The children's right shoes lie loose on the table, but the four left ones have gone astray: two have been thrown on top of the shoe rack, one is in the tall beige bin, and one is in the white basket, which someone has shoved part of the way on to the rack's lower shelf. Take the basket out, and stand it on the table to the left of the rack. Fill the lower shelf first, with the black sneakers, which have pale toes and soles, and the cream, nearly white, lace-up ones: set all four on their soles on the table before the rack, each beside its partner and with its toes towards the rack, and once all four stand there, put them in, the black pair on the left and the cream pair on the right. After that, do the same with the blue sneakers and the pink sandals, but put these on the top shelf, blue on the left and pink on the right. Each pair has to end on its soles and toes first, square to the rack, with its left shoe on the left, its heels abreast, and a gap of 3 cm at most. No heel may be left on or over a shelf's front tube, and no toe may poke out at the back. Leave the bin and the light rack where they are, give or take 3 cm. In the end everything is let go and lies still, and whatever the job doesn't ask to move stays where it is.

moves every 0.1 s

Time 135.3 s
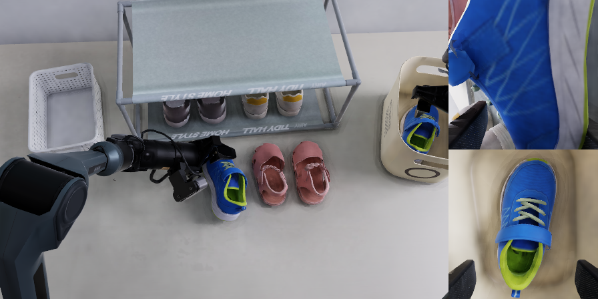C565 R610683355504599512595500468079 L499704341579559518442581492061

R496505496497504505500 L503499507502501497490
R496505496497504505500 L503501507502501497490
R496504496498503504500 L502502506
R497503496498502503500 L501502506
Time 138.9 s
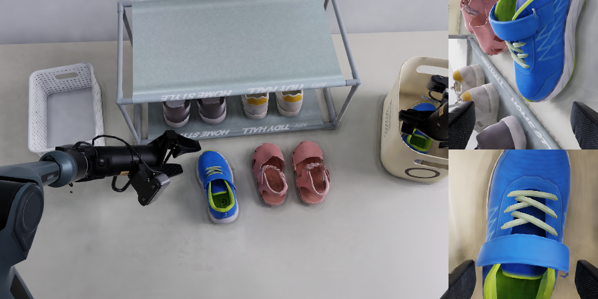C565 R610702353505598517594501466079 L480696339578555528450583475082

R500513501 L496492500499496497500
R500512500 L496493500499496497500
R499512500 L497493500499496497500
R499512500 L497493500499496497500
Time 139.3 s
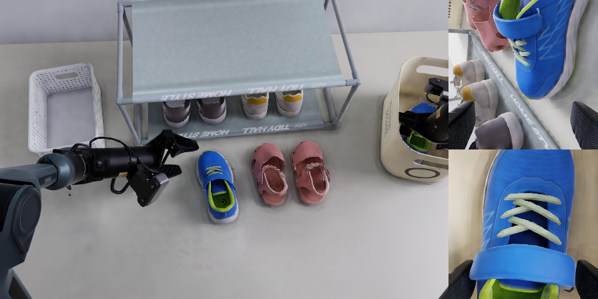C565 R610705354505598517594501466079 L479696338578555530452583471082

R499510499 L497493500500497498500
R499507499 L498493500
R499505499 L498494500
R499504499 L499494501
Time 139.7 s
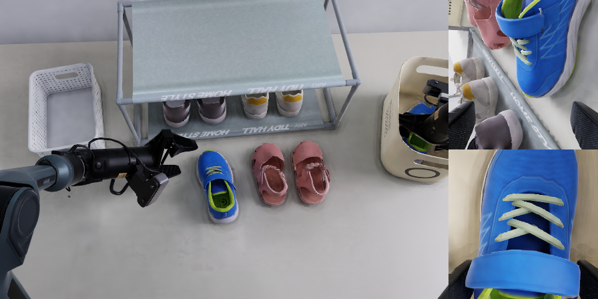C565 R610707354505598517594501466079 L479695338578555531453583470082

R499503499 L499495501
R499503499 L499495500
R499502499 L499495500
R500502499 L500496500
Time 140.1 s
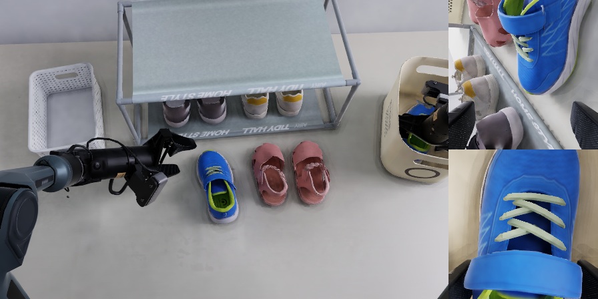C565 R610707354506598517594500467079 L478695339577555532453583470082

L501497500
L502498499
L501499499
hold
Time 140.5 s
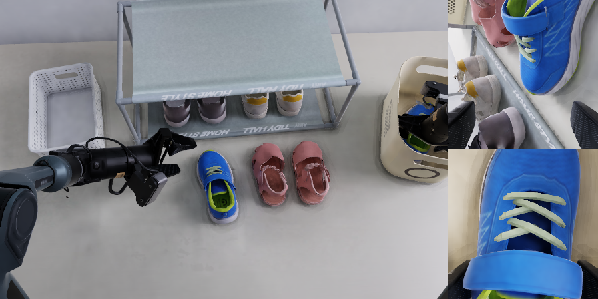C565 R610707354506598517594500467079 L478694338578554532454584470082

hold
hold
hold
R499500499500500500460
R499500499500500500460
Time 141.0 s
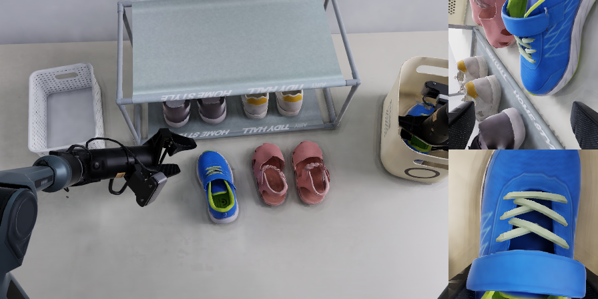C565 R610708353506598517594500467063 L478694338578554532454584470082

R500500500500500500460
R500499500500500500460
R500499500500500500460
R500499500500500500460
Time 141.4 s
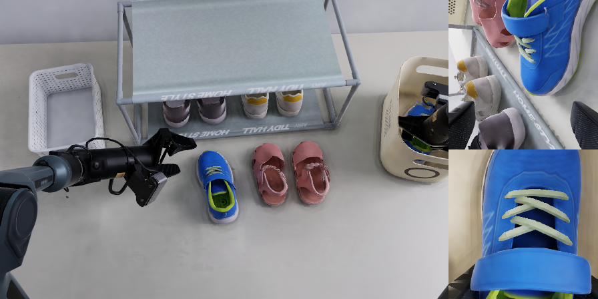C565 R610708353506598517594500467060 L478694338578554532454584470082

R499484499 L497498499498495499500
R498470498 L493496498496491497500
R497457497 L490496497494488496500
R499459501 L491498499495490498500
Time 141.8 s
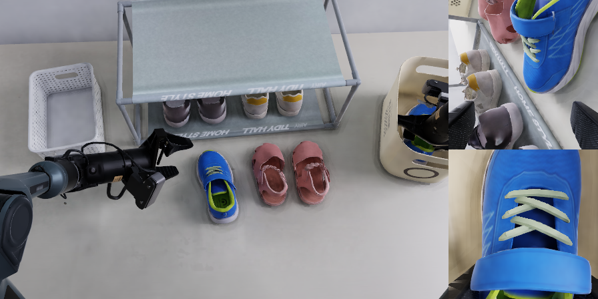C565 R609702351505599514595500468060 L477692337577552536460584464082

R501455505504500500490 L491498499495489498500
R502452505504501500490 L490498499495488498500
R501446503 L488498498494486497500
R501455504503501500490 L490499499495489498500
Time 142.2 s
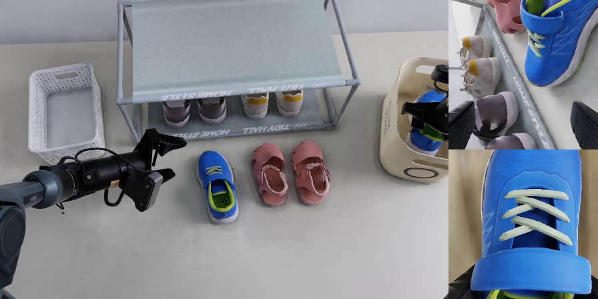C565 R608690352505599515595500468060 L474691336574552542467583455082

R501455503 L489499499494489498500
R501453502 L489499498494488497500
R500446502 L487499497493486497500
R501455502503500500490 L490500499495489498500
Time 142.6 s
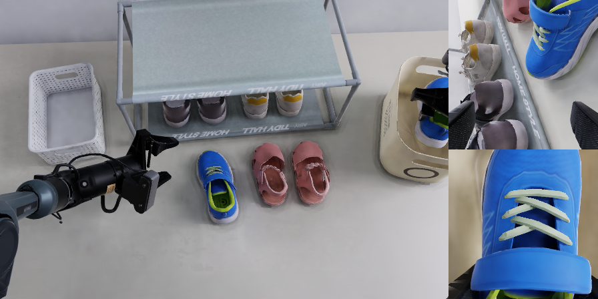C565 R608678352505599515595500469060 L471690335570552548476582447082

R495456498506500499490 L489499498494488497500
R489456494508500498490 L487498497493486496500
R488457494509501498490 L487499496493486496500
R479468488506500499490 L486499497494486497500
